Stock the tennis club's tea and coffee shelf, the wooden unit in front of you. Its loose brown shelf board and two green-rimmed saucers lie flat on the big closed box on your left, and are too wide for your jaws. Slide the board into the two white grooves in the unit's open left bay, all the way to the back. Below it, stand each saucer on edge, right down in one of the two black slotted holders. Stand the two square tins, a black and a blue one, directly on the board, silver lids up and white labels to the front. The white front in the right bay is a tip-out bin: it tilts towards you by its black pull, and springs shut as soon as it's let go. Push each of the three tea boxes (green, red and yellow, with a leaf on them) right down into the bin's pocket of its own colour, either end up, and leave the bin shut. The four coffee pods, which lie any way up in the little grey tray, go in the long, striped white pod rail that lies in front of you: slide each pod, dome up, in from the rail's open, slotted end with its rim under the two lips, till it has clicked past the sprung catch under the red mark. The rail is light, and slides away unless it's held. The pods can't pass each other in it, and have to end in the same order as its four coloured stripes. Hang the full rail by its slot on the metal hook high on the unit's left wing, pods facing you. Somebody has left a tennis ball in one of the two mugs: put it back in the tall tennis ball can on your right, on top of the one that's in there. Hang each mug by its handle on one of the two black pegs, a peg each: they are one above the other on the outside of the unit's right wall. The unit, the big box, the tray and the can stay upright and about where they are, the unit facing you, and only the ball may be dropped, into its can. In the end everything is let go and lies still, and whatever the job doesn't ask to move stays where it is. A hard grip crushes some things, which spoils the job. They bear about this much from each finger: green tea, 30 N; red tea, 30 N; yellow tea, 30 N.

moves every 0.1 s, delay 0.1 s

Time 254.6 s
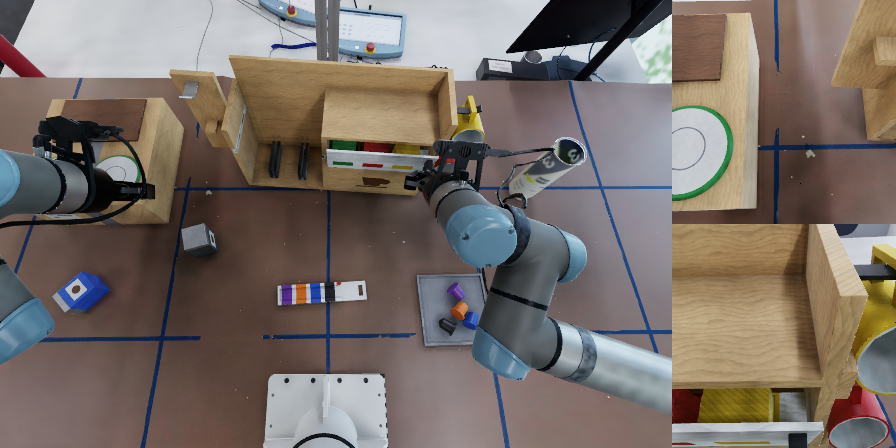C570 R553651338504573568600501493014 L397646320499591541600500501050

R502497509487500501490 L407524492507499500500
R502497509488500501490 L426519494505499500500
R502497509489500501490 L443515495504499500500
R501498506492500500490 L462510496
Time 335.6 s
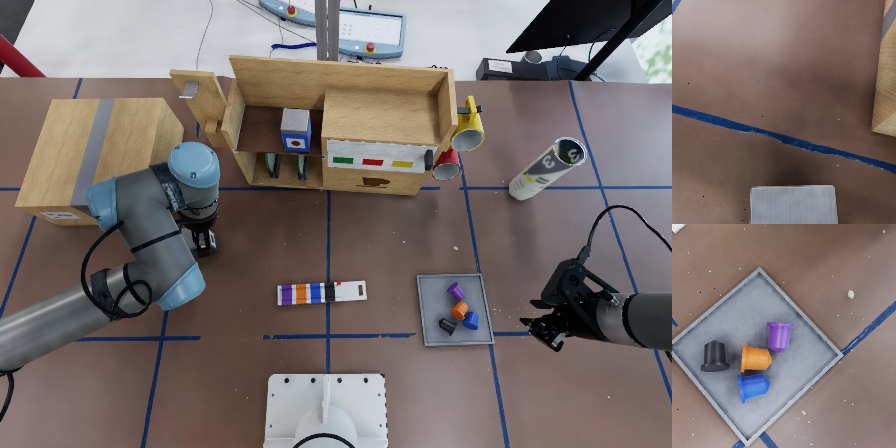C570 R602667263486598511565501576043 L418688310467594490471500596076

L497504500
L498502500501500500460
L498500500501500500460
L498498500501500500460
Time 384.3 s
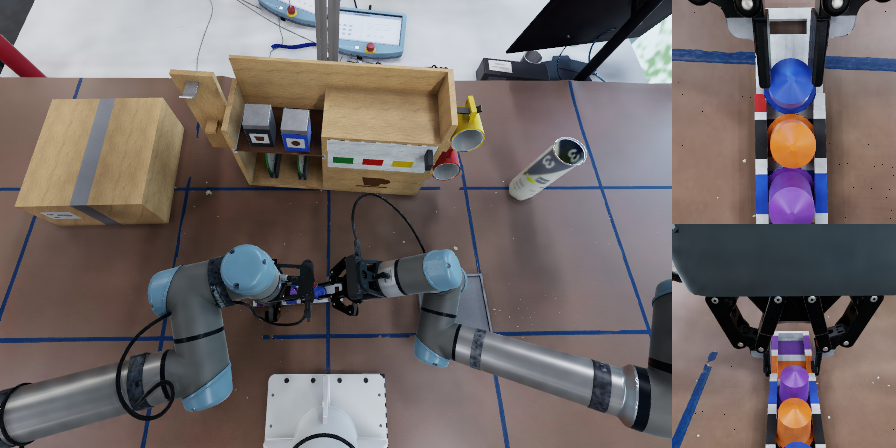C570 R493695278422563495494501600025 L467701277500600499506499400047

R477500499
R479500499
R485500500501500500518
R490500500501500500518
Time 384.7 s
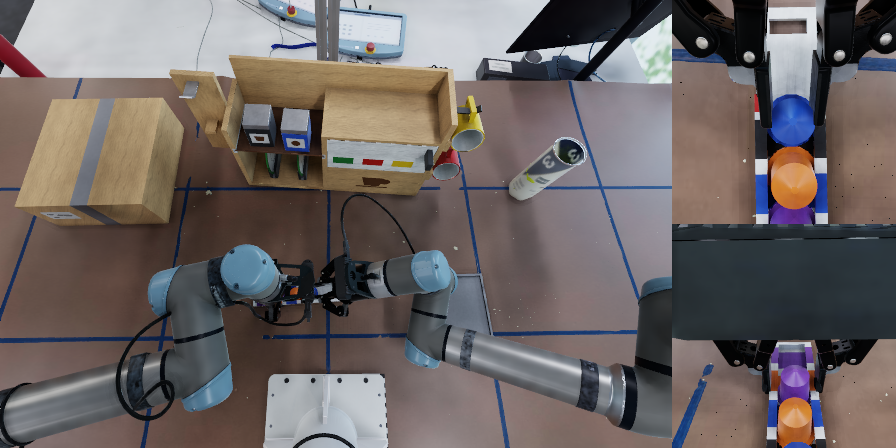C570 R487695278422563495494501600025 L467701277500600499506499400047

R495500500500500500518
R497500500500500500518
R499501500500500500511
hold
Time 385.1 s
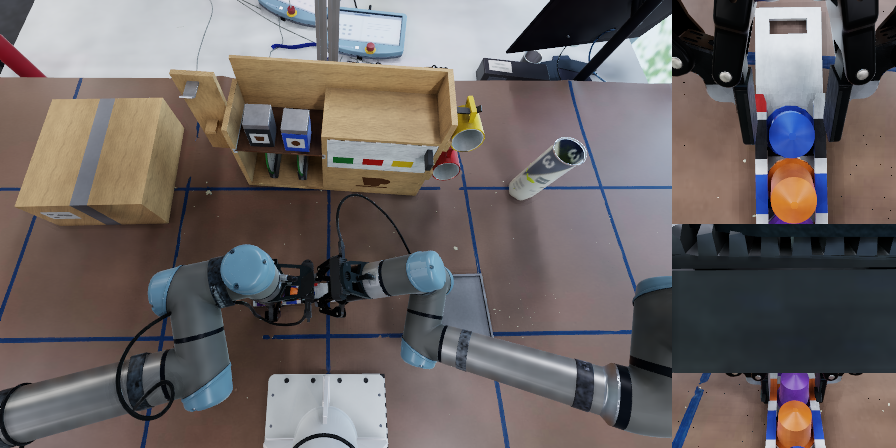C570 R485695278422563495494500600043 L467701277500600499506499400047

hold
hold
hold
hold
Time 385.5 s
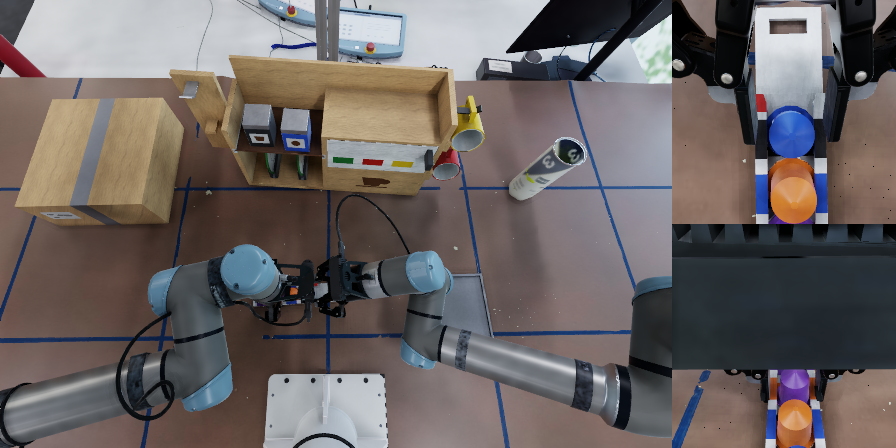C570 R485695278422563495494500600043 L467701277500600499506499400047

hold
R508492500
R515485501
R534471502
R552459504499501499500
R564462498494504489500
R571469493489508480500
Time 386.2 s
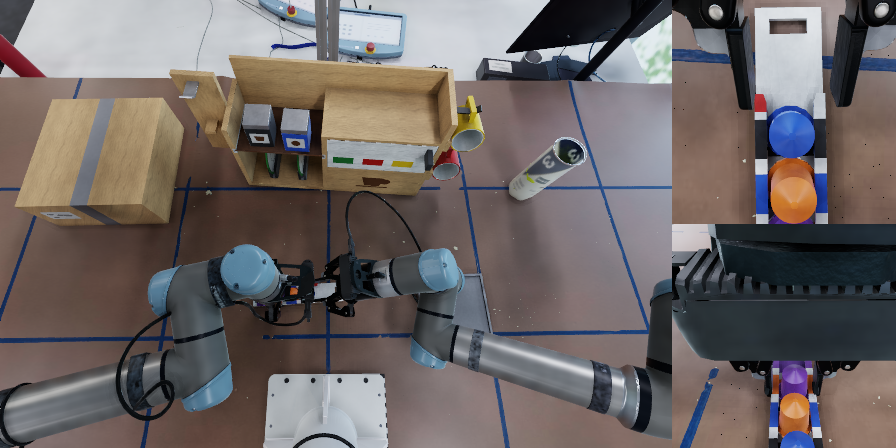C570 R494689278423563495494501600043 L467701277500600499506499400047

R572480486484511470500
R571489481480514463500
R571495478478516458500
R570497476476517456500
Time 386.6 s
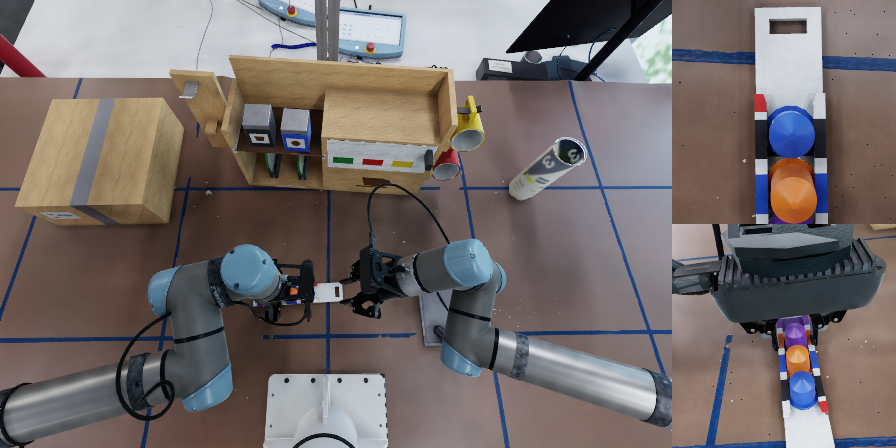C570 R510684275440580492506514599043 L467701277500600499506499400047

R571498475476518454500
R571498475476518454500
R571498474476518454500
R570497474476518454500
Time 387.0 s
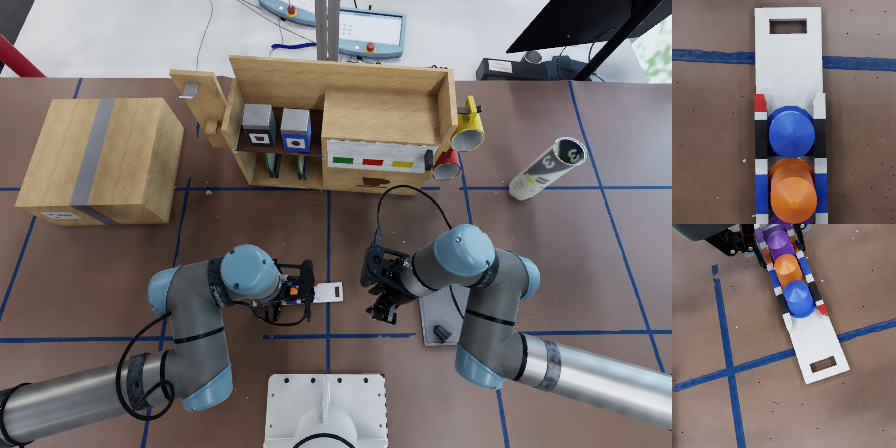C570 R527685269473594480528527592043 L467701277500600499506499400047

R569497474475518454500
R568496474475518454500
R567495474475518454500
R567495474475518454500
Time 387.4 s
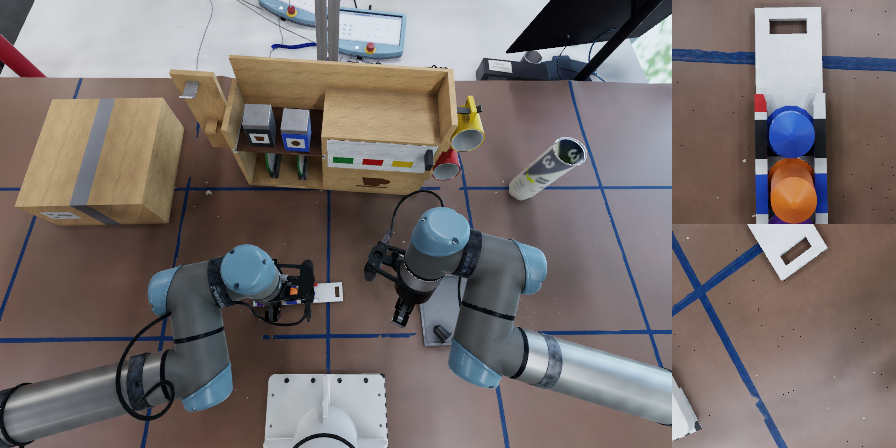C570 R543685263505593463552530580043 L467701277500600499506499400047

R565495474476517455500
R562495475477517457500
R551495479481514464500
R541495484485511471500
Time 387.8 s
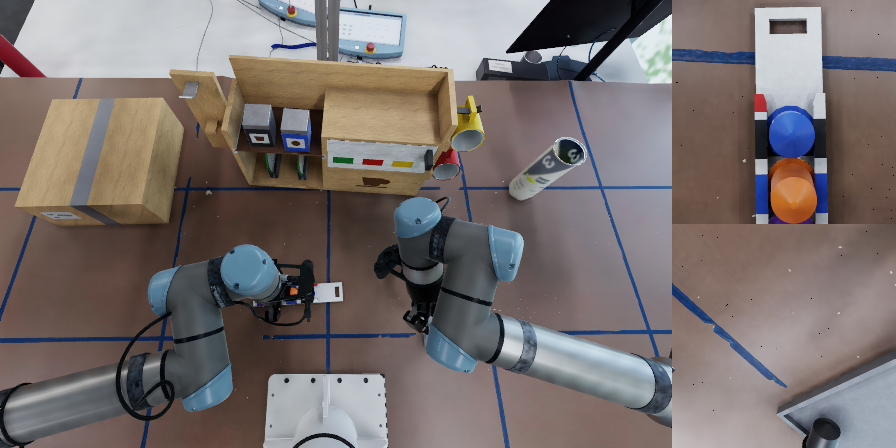C570 R559685257530576443572521566043 L467701277500600499506499400047

R526496489490508481500
R516497494494505488500
R508497497497503494500
R504498499498502497500
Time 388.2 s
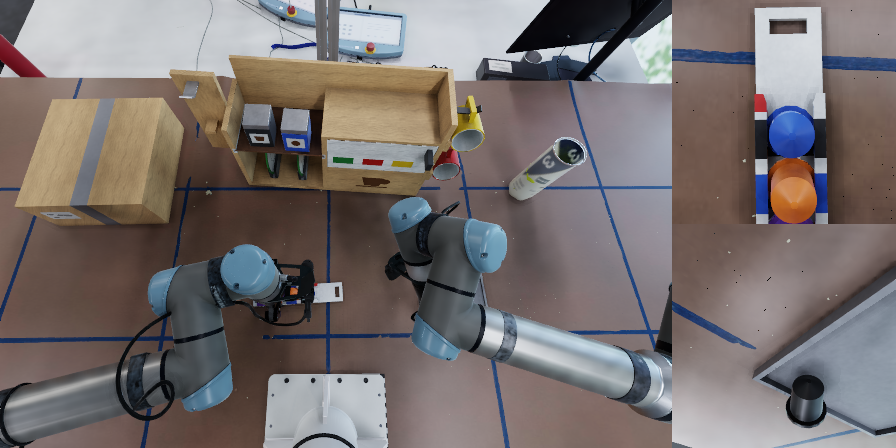C570 R565684254538567436578515561043 L467701277500600499506499400047

R502498500
hold
hold
hold
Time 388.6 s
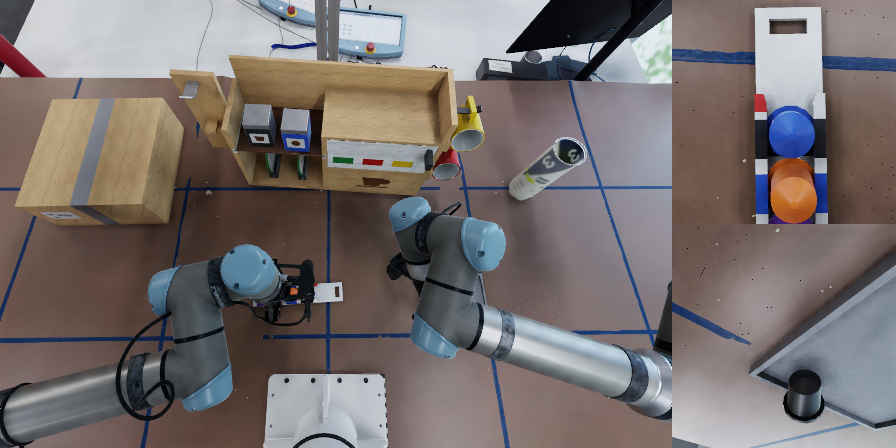C570 R566684254538565434579514560043 L467701277500600499506499400047

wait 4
R498509502
R497517504500498500500
R497526505
R497531505
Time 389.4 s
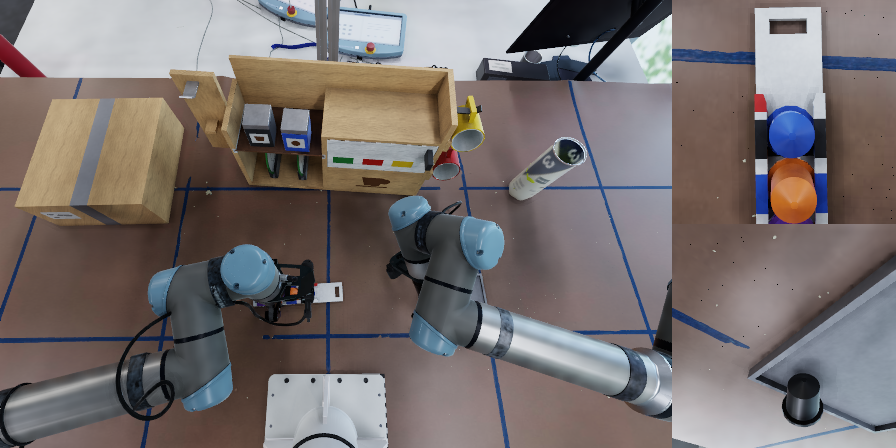C570 R565686255538565434579514560043 L467701277500600499506499400047

R498531502
R500530499
R501527497
R502524495
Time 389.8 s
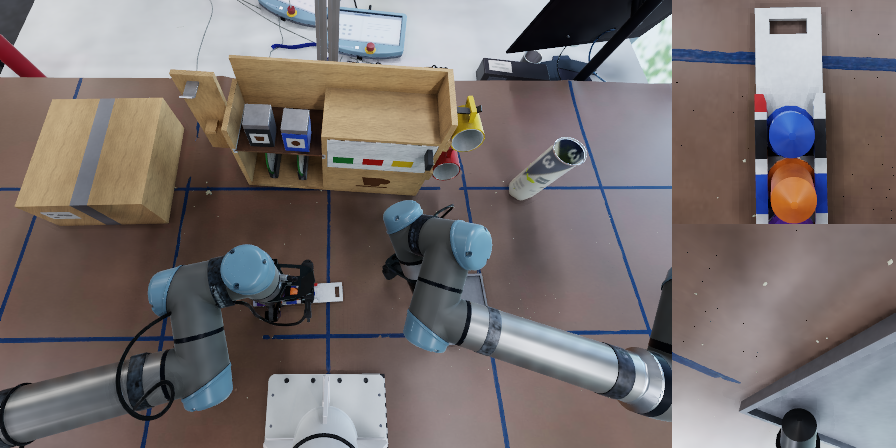C570 R565693256539565435578514561043 L467701277500600499506499400047

R502517496499500499460
R502511497499500499460
R502506497499500499460
R501503498
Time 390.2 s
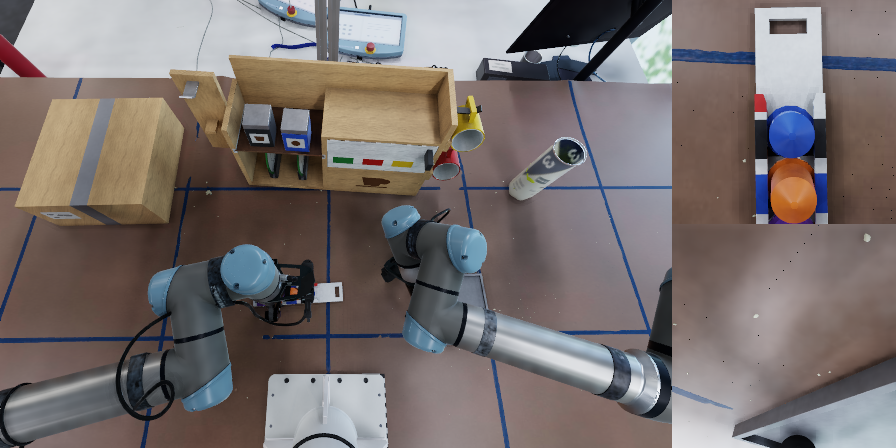C570 R565697255539565434578514560027 L467701277500600499506499400047

R500502498500500500473
R500501498500500500475
R500501498500500500475
R500501498500500500475
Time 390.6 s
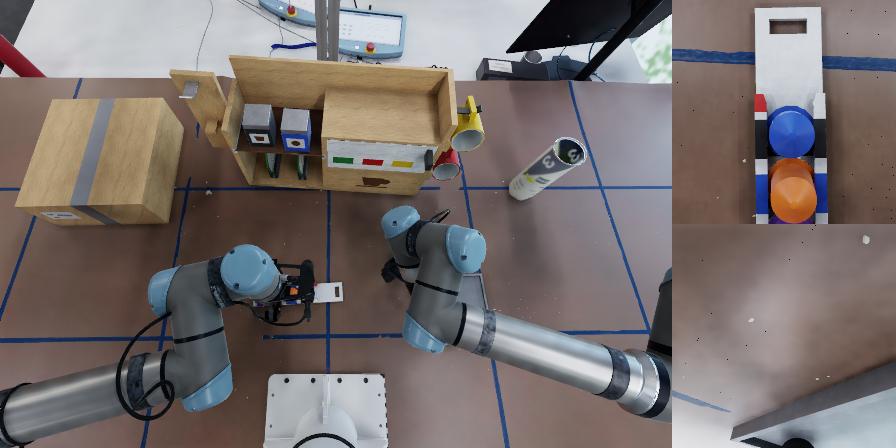C570 R565697255539565434579514560025 L467701277500600499506499400047

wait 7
R500491502
R500481505
R490470513504497508490
R480461521508494515490
R465468525514490526490
R455479525518487534490
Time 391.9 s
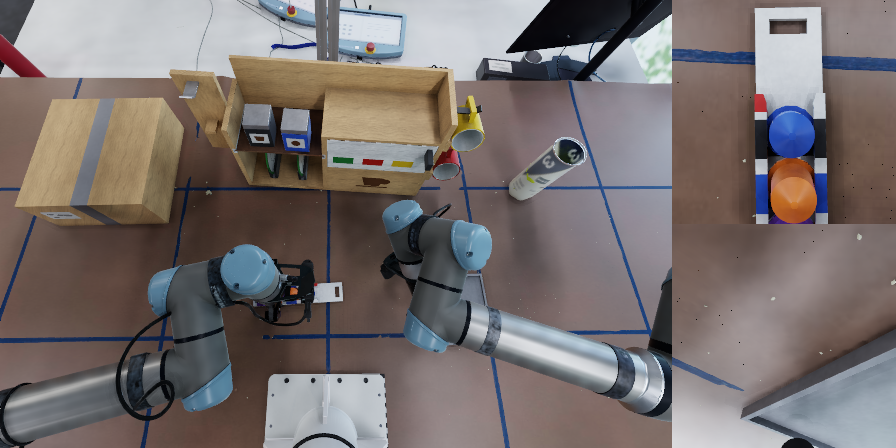C570 R562690258536570438575517563025 L467701277500600499506499400047

R448489524521485540490
R443495523523484543490
R440498522524484545490
R438500521524484546490
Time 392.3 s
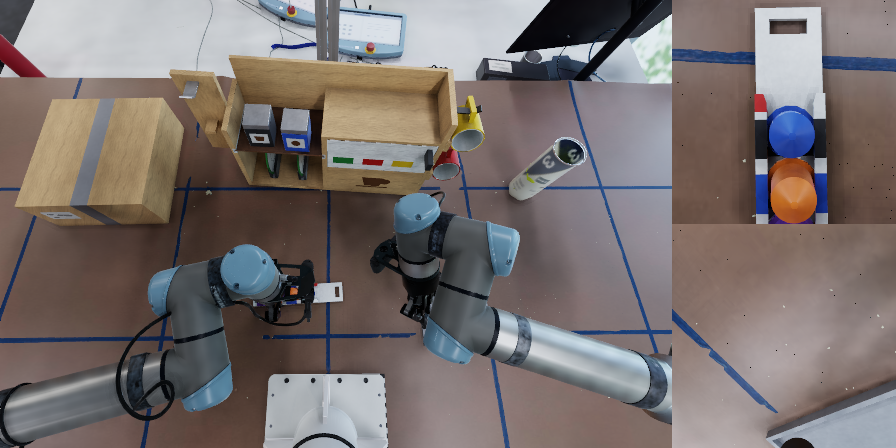C570 R551688264519586453561527574025 L467701277500600499506499400047

R437500521524484546490
R437499520524484546490
R437499520524483546490
R438499520525483546490
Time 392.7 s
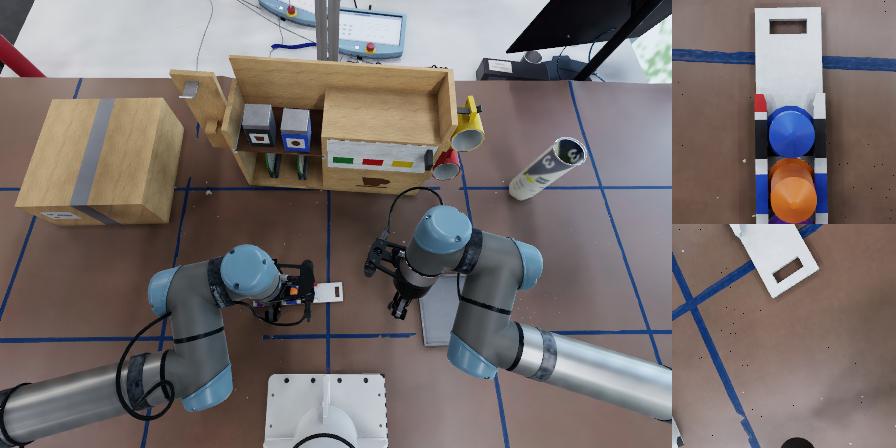C570 R534689270484595474536530589025 L467701277500600499506499400047

R439499520525483546490
R439499520525484547490
R439499519524484547490
R440499519524484547490
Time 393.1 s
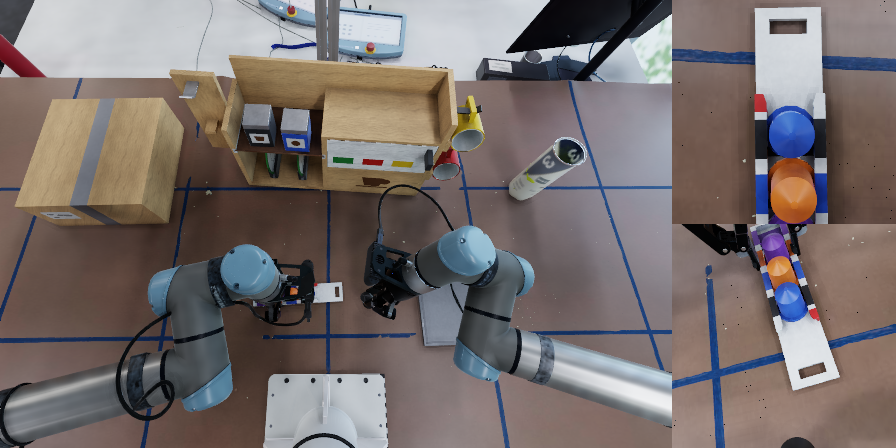C570 R518689275451586489512519597025 L467701277500600499506499400047

R442504516521486540490
R445510512518488534490
R456513508512492523490
R465516504507495514490
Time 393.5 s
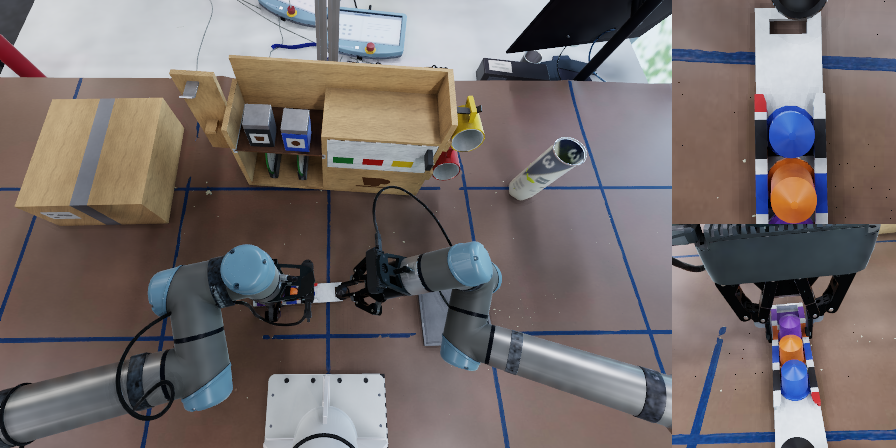C570 R504691279426567495497504600025 L467701277500600499506499400047

R477512502504497508490
R486508500502499504490
R492505500
R496502499
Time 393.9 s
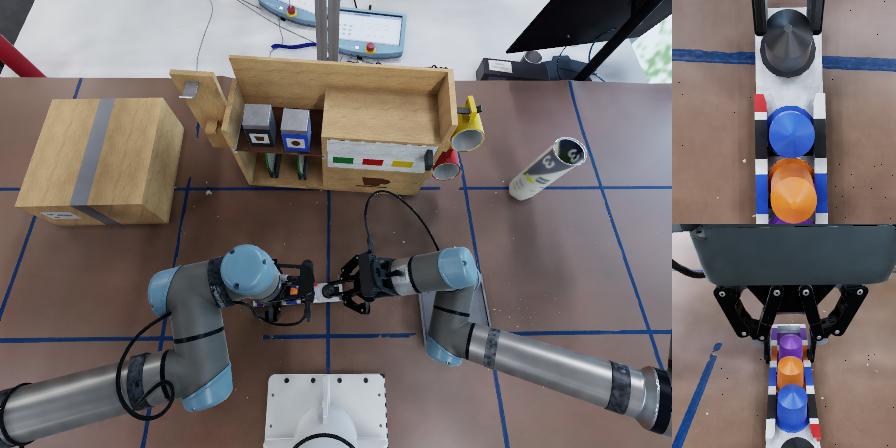C570 R499693279422563495494501600025 L467701277500600499506499400047

R498501499
hold
hold
hold
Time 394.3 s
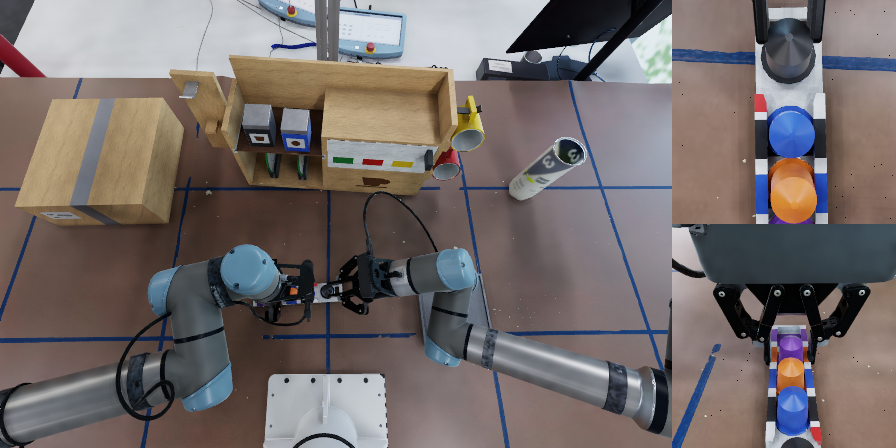C570 R499694279422562496495500600025 L467701277500600499506499400047

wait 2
R499504500500500496490
R497509500500500493490
R493509500500500493490
R490508499500500493490
R487505499500500496490
R486503499
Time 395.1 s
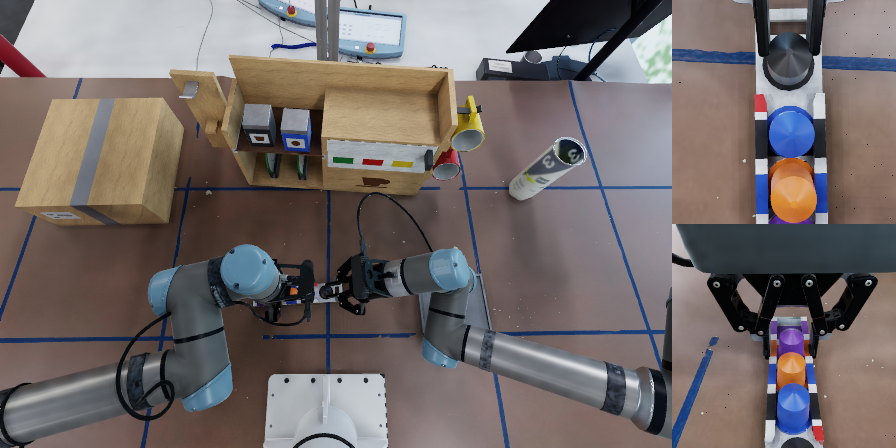C570 R497696279426567496495500600025 L467701277500600499506499400047

R484503499
R482503499
R479503499
R476503498
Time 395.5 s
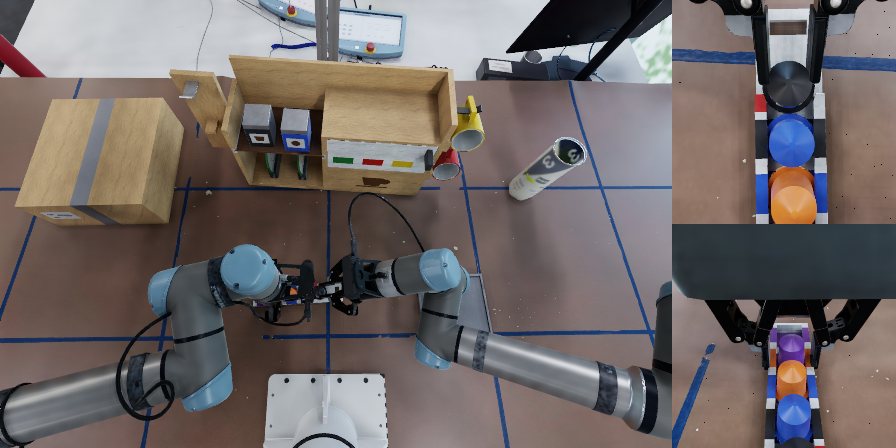C570 R492696279426567496495500600025 L467701277500600499506499400047

R477503498
R478503498
R483502498500500499518 L503498500
R489501499500500499518 L503498500
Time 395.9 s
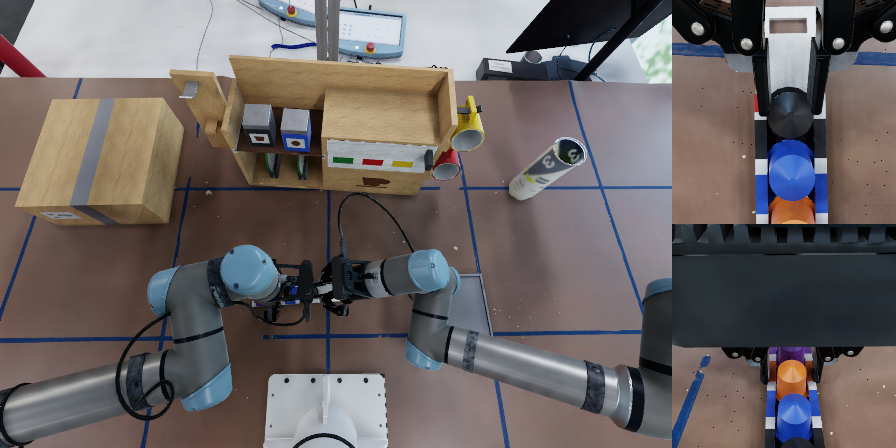C570 R487696278426567496495500600025 L466701277499600499506499400047

R494501499500500499518 L503498500
R497501500500500499518 L503498500
R499501500500500500511
hold
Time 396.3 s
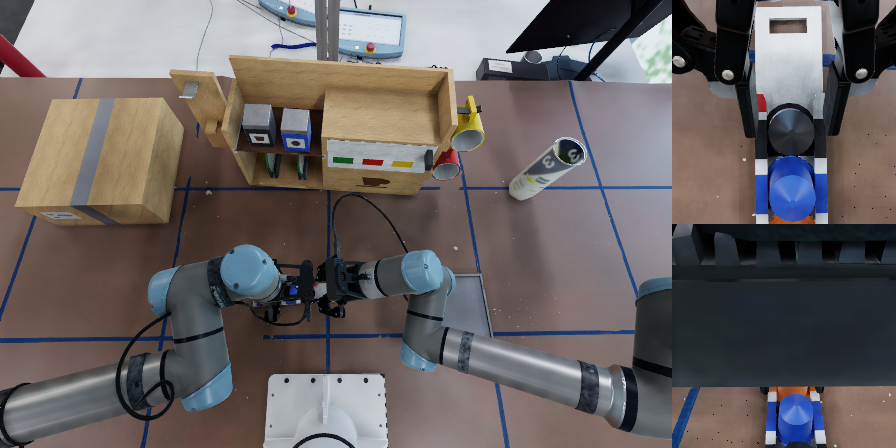C570 R486696278427568496495500600043 L466701277500600499506499400047

hold
hold
hold
hold
hold
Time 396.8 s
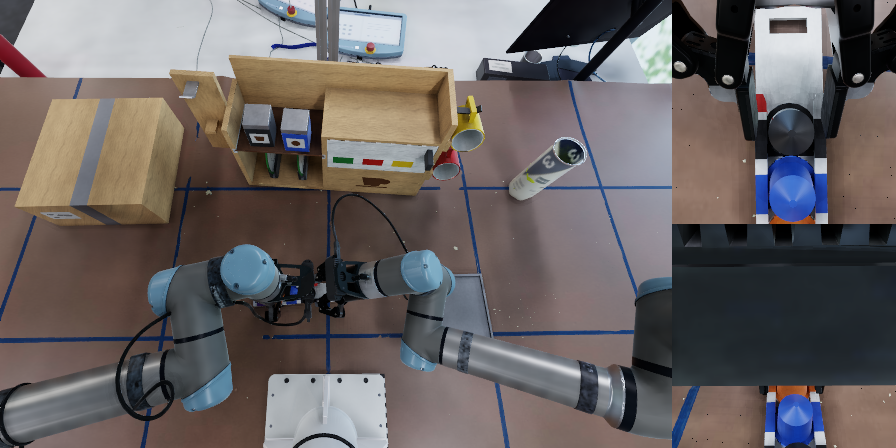C570 R486696278426568496495500600043 L467701277500600499506499400047

R508492500
R515485501
R535469502
R554457504
R573455501
R587457496
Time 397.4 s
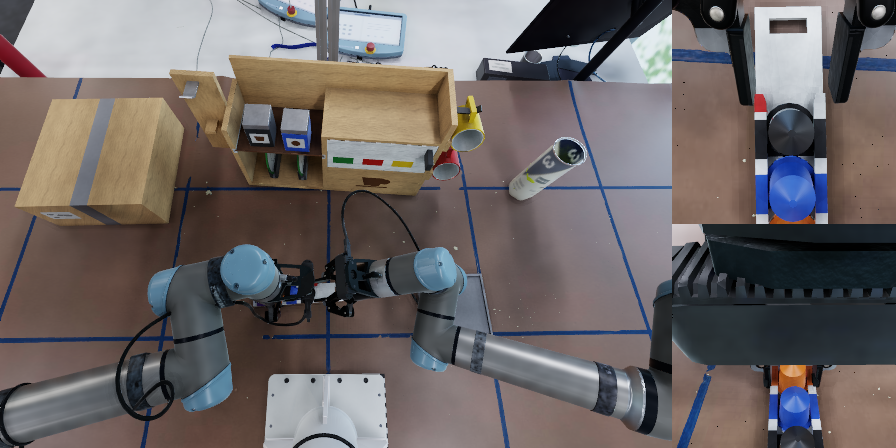C570 R494689278426567496494500600043 L467701277500600499506499400047

R596462492 L499489502501499500490
R602467488 L498478503502498499490
R604469486 L490460514508489493490
R605471485 L481446525513481488490
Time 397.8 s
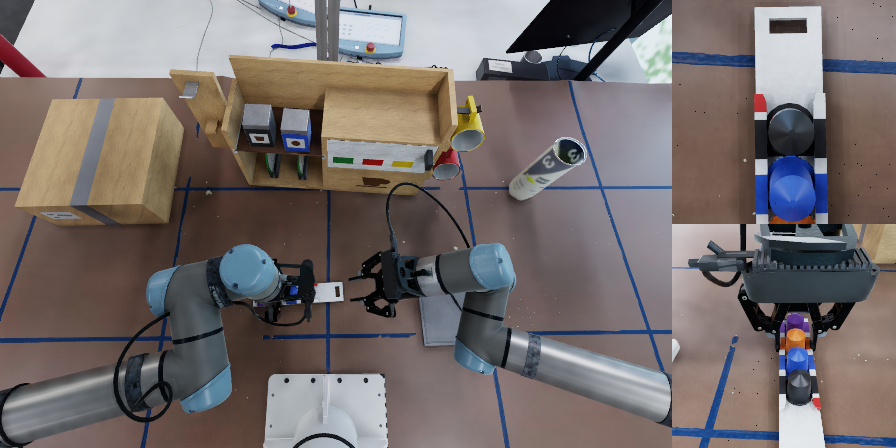C570 R518680276426568496494500600043 L467698277501600500507500400047

R606472485 L472443537519472481490
R606472485 L466444545523466476490
R606472484 L461448551526462473490
R606472484 L459450554528460472490
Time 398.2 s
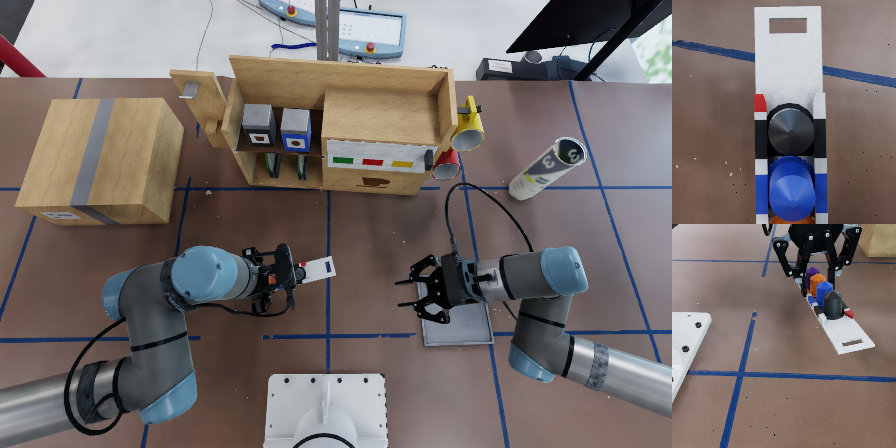C570 R540675273426567496494500600043 L461686285512598515527512404047

R606472484 L458451555528459471490
R606472484 L457452555529458471490
R606472484 L457453554529458470490
R605473484 L456453554529458470490
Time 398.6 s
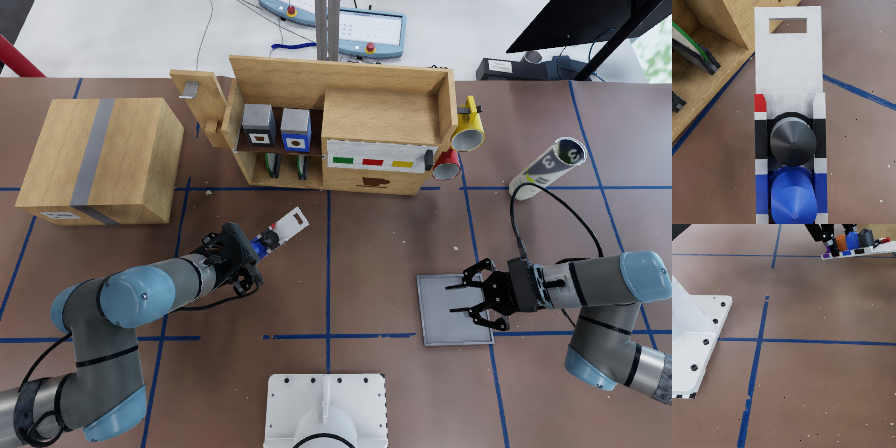C570 R568668269426567496494500600043 L450674300524584548565523427047

R596475485 L456453553529459470490
R587477486 L455453553529459470490
R569483488 L455454556528459470490
R553487491 L455456560528460471490
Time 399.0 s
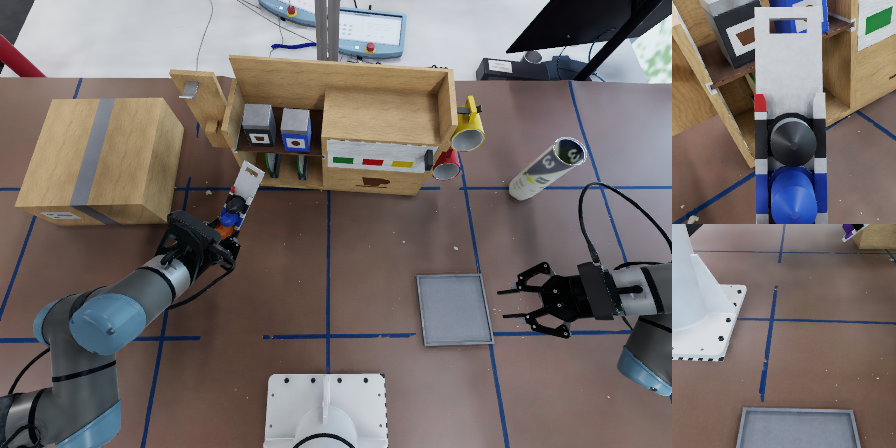C570 R591662266426567496494500600043 L440663313521564574590517460047

R535492494 L462463564523467476490
R521495496 L470471568519474481490
R512497498 L480479560513483487490
R507499499 L487487551508489492490
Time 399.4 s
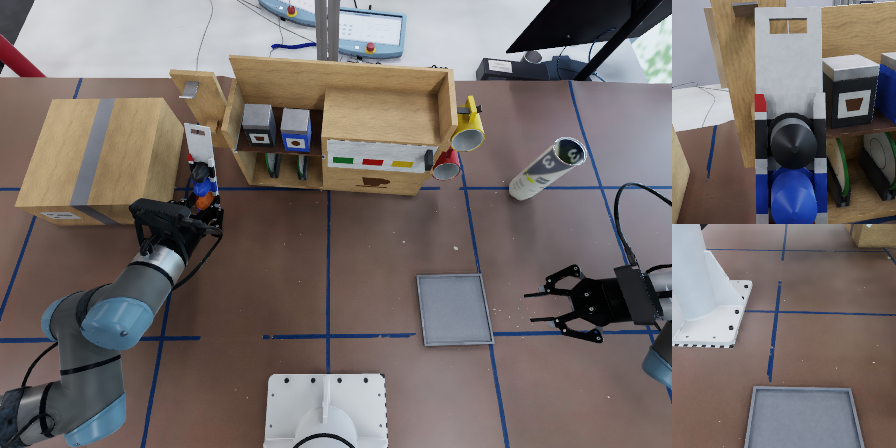C570 R598660265426567496494500600043 L432655326511547588599505486047

R504499500 L493493535504494496490
R503500500 L496497522502497498490
L498499512
L499500506
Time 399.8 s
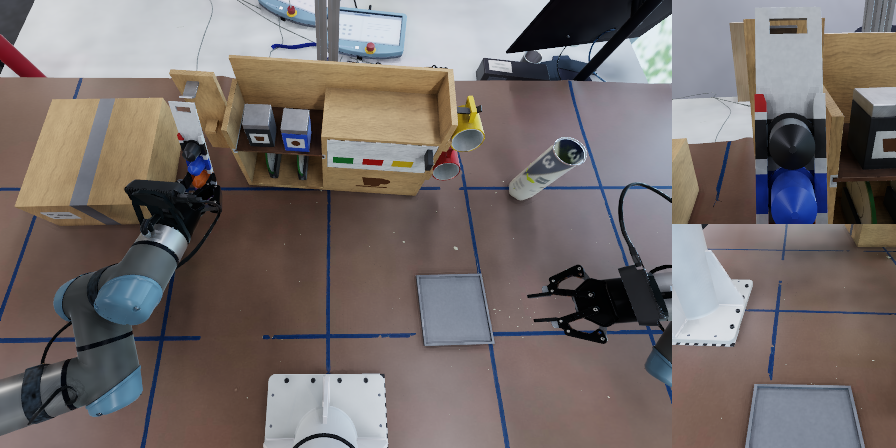C570 R599660264426567496494500600043 L430653336507542590600500493047

L499500503
hold
hold
hold
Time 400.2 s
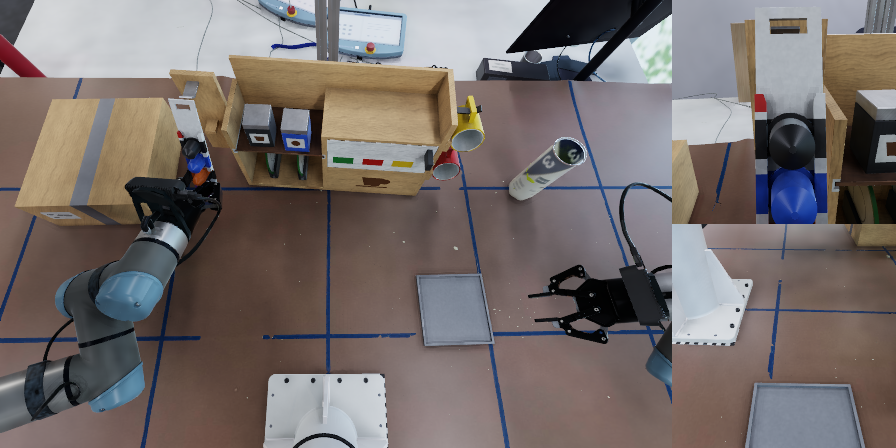C570 R600660264426567496495500600043 L430653337507542591600500493047

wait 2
L500499505
L500499510
L500500514
L501501517
L501504517
L501506516
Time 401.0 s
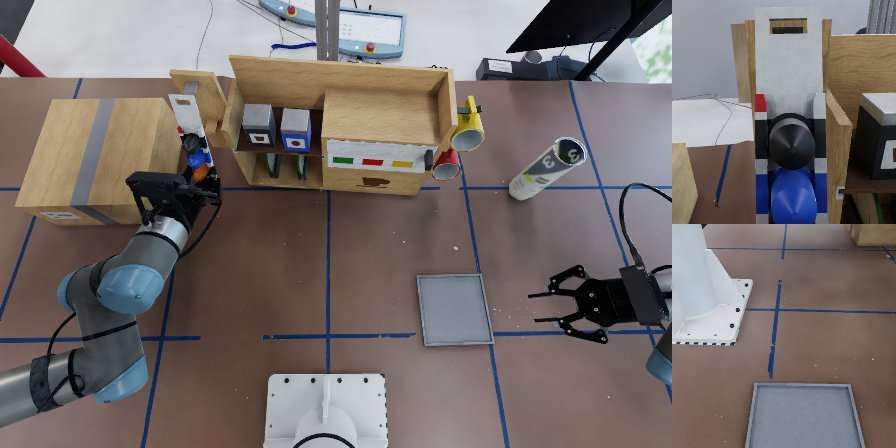C570 R600660264426568496495500600043 L430653341506542591600500493047

L501508515
L501509514
L501509513
L501508512
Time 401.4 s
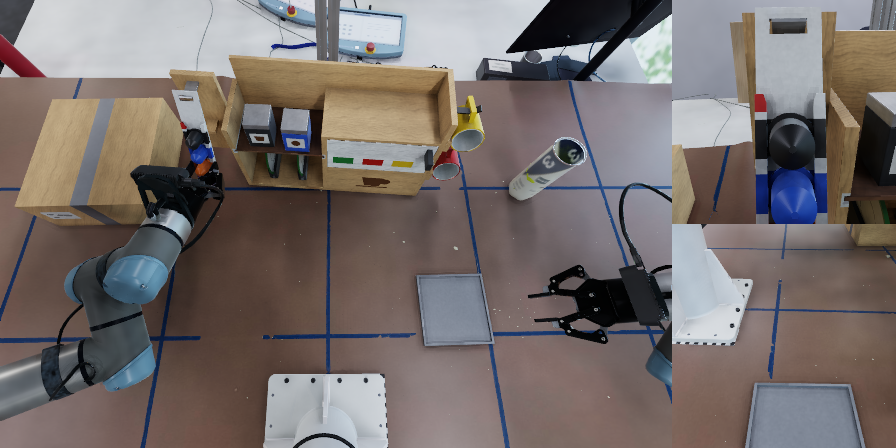C570 R600660264426568496495500600043 L430655344506542591600500493047

L501506509
L501504506
L501502503
hold
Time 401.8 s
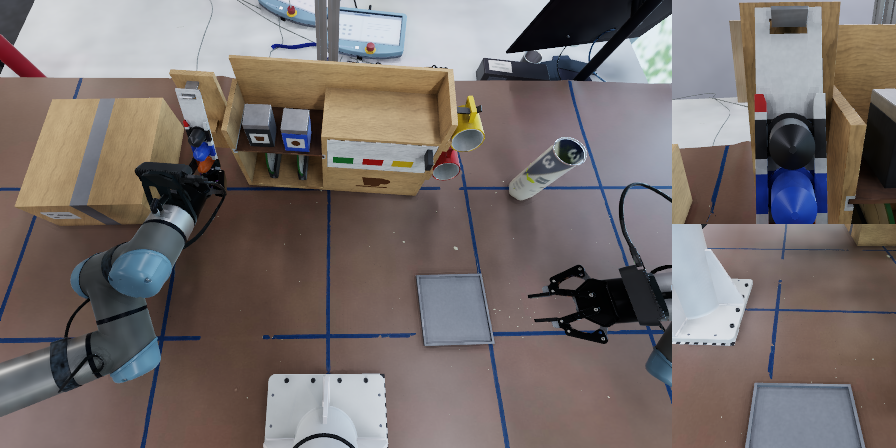C570 R600660264426568496495500600043 L430656346506542591600500493047

hold
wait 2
L500502506505500500490
L501504511510500500490
L501507518516500499490
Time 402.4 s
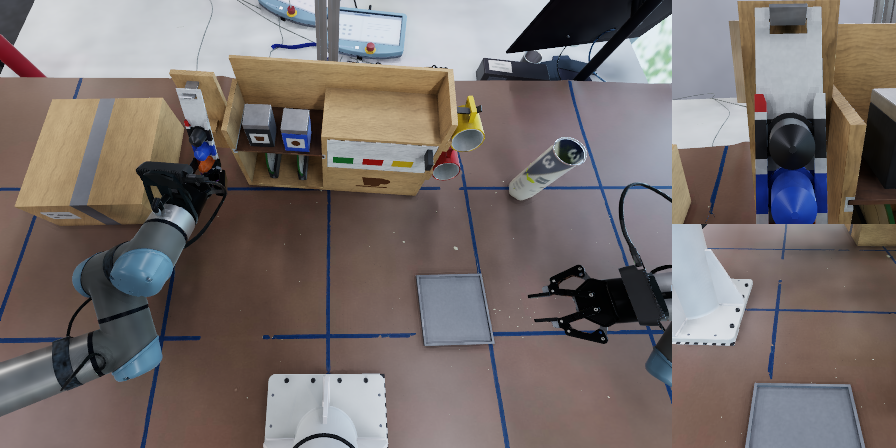C570 R600660264426568496495500600043 L430656347506540591600500493047

L502509523520500499490
L502509526522500498490
L502509528524500498490
L502507525522500498490
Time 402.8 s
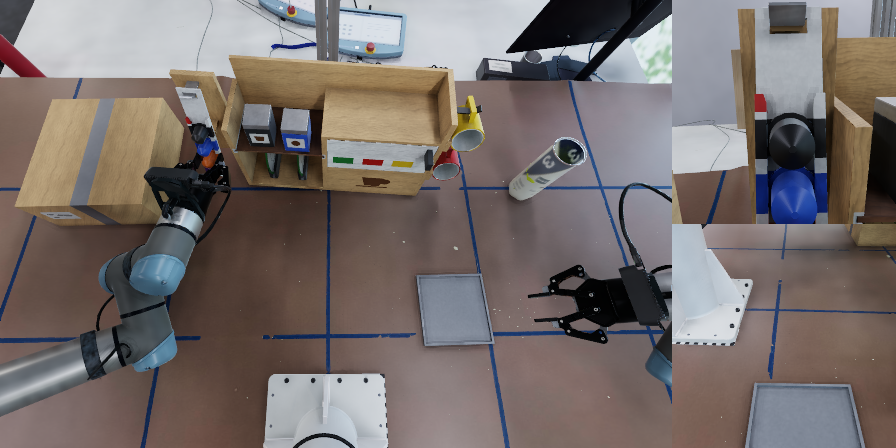C570 R600660264426568496495500600043 L431658353507524597600500493047

L501506522520500498490
L500504515514500499514
L500503508509500499510
L500502504505500500510
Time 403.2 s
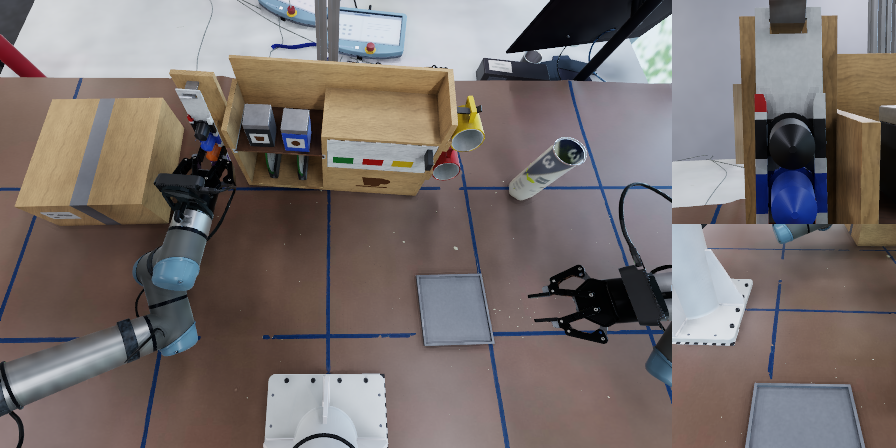C570 R600660264426568496495500600043 L431660358507510599600500493047

L500501501502500500510
L501501500501500500510
hold
hold
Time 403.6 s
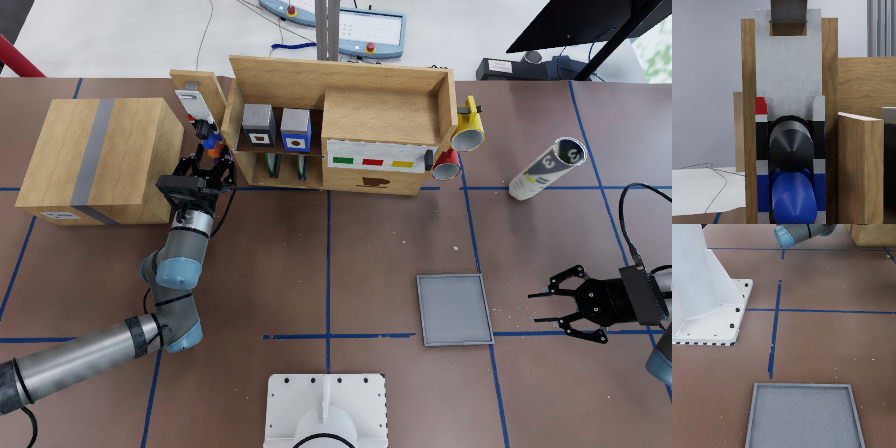C570 R600660264426568496495500600043 L431660359507507599600500493057

hold
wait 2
L499499491
L498499483
L497497469
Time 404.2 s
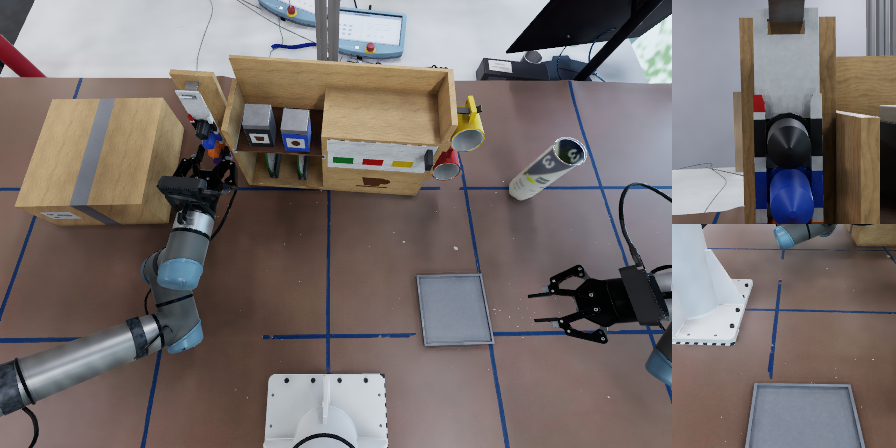C570 R600660264426568496495500600043 L431660358507507599600500493057

L496496459
L496490451498500500500
L495485446495500500500
L495471440489500501500
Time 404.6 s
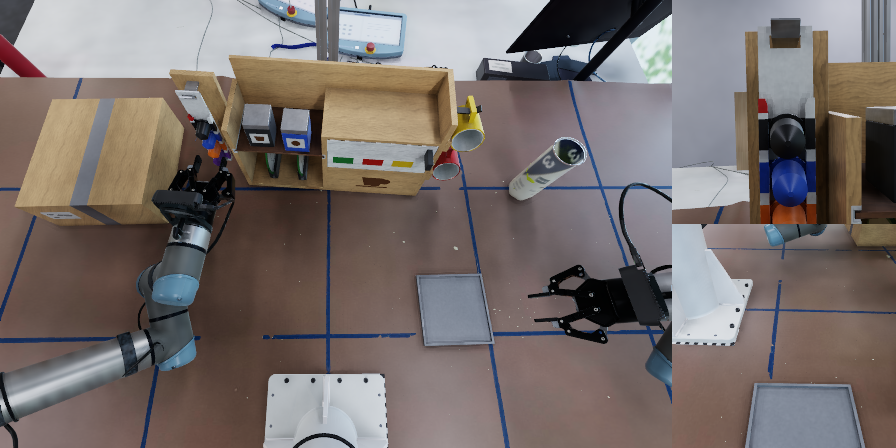C570 R600660264426567496495500600043 L431659350507507599600500493057

L494459435483500501500
L494454437481499501500
L494452440481499501500
L494460453484499501500
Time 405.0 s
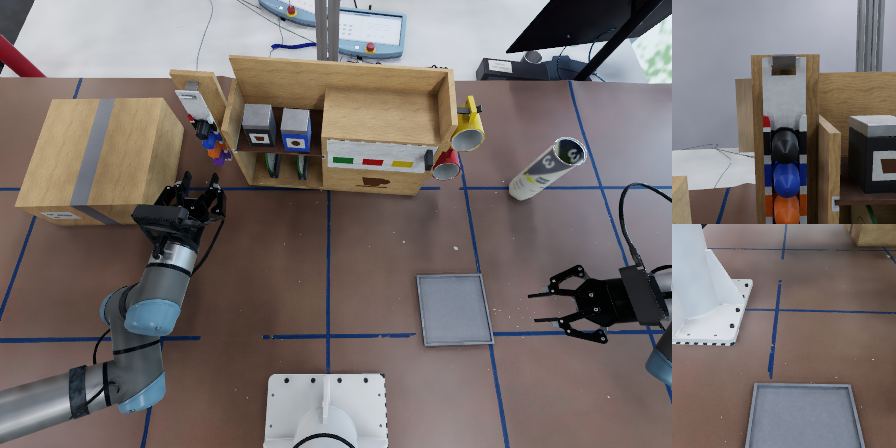C570 R600660264426567496495500600043 L430650333507521598600500493057

L495468464488500501500
L496479477492500501500
L498487486495500501500
L499493493
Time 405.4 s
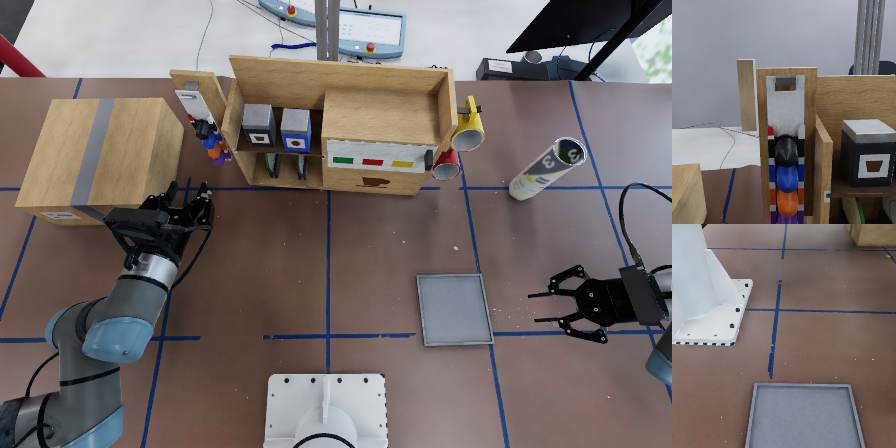C570 R600660264426567496495500600043 L429643325507530595600500493057

L499497496
L499498498
hold
hold
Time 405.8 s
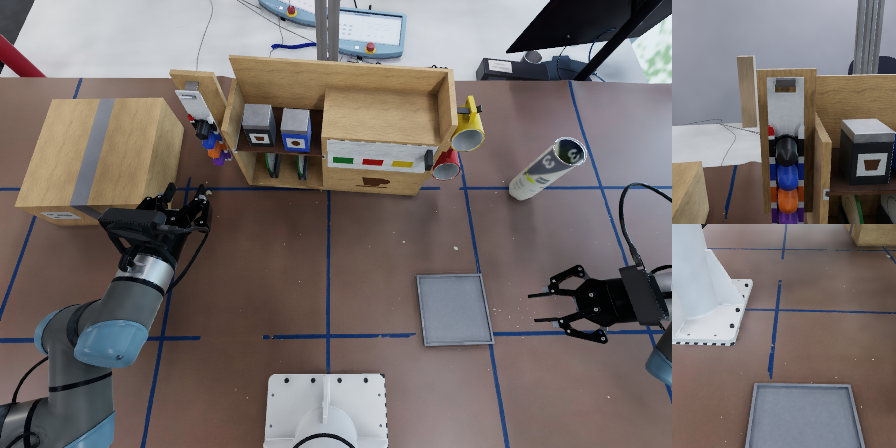C570 R600660264426567496495500600043 L428642324506531595600501493057

hold
hold
hold
hold
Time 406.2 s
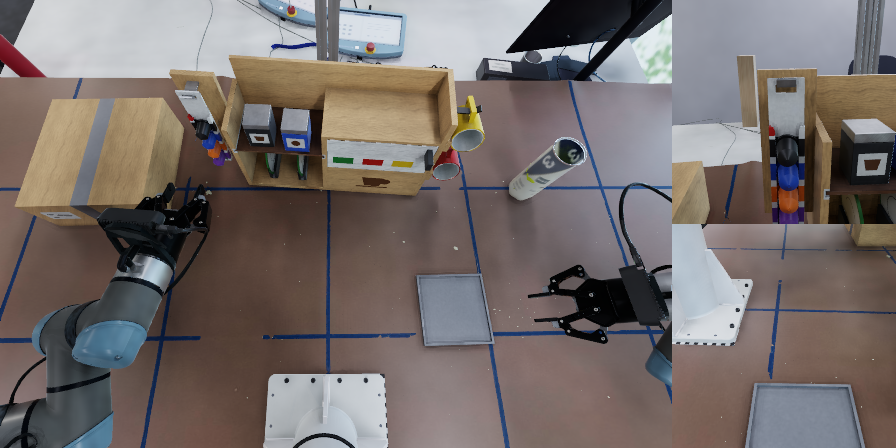C570 R600660264426567496495500600043 L428642324506532595600501493057

hold
hold
hold
hold
